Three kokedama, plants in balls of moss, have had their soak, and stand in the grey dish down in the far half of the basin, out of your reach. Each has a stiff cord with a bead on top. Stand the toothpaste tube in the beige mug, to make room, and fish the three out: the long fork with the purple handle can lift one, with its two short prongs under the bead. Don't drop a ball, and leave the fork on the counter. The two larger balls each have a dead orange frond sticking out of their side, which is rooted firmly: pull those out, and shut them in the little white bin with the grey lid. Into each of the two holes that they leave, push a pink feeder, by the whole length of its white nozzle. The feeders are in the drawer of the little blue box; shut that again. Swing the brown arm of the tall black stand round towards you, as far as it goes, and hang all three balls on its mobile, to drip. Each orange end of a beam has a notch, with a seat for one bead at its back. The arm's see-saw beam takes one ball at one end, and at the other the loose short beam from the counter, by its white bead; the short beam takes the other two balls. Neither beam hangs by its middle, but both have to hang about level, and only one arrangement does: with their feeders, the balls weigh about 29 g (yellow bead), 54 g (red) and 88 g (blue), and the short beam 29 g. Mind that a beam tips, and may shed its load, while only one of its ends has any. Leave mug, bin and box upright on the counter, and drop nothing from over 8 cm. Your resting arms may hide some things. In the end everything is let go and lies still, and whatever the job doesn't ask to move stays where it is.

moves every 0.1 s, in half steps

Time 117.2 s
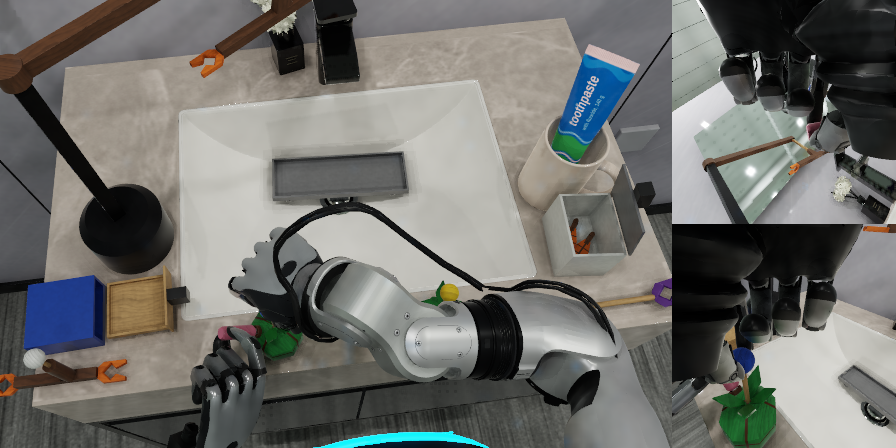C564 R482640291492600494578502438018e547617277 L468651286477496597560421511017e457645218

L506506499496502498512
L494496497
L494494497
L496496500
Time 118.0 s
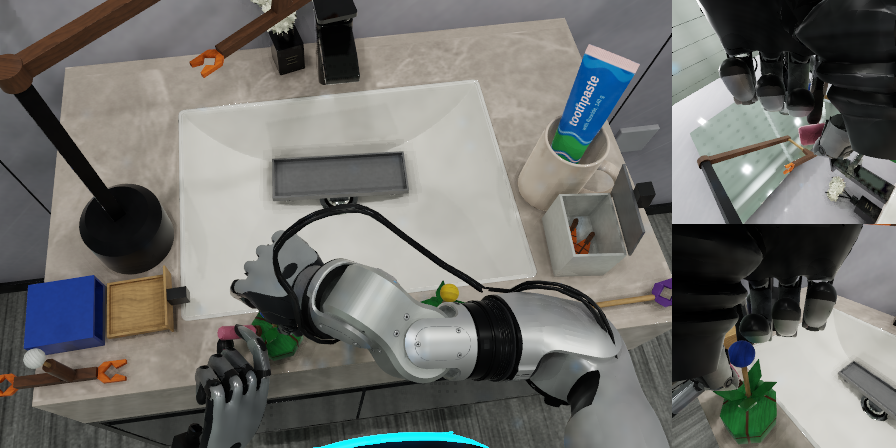C564 R482641291494600493578500438030e547618276 L468651285477497597560421512022e457645218

R496492502
R496492502
R496492502
R496492502
R496494502 L506502477
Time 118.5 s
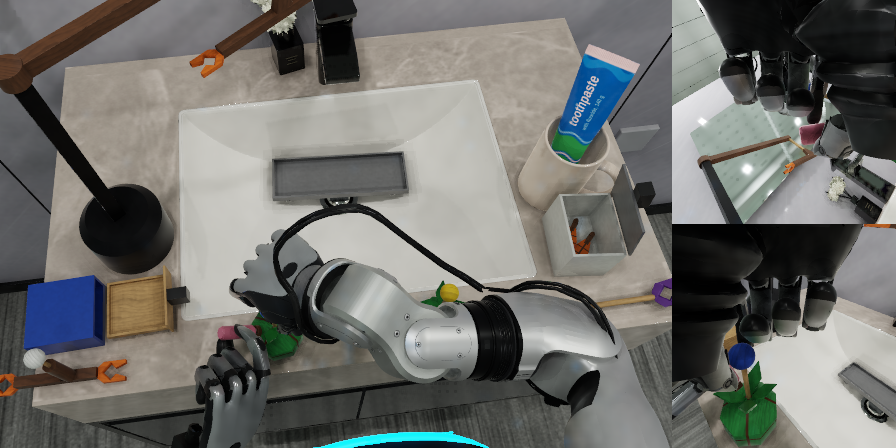C564 R482641291493600493578501437031e547617277 L468651285477497597560421512023e457645217

R498496500 L511502455
R494474497 L509506449492504495500
R490450497 L504508456487506491500
R502448500498502502500 L487518471466510480500
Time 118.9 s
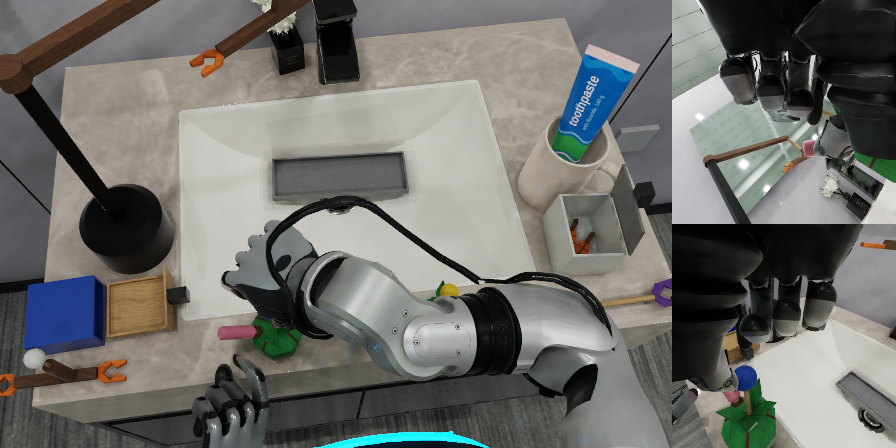C564 R481635291492600496578504438031e547615278 L467653277478504597558420517023e454642211

R514462501494504501500 L476526481449514473500
R551478513493514507500 L465524490433514467500
R578482524495522512500 L460522496423510464500
R613482538492530517500 L457512504419504466500
